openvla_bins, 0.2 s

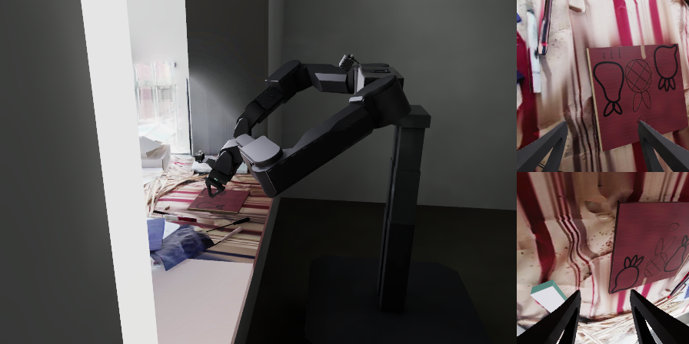R -91 -23 1800, -23 97 6, -15 3 -99, 49. L -143 56 1568, -34 71 62, 32 -53 78, 72. Camera 686, 0 -94 -34

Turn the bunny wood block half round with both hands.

done
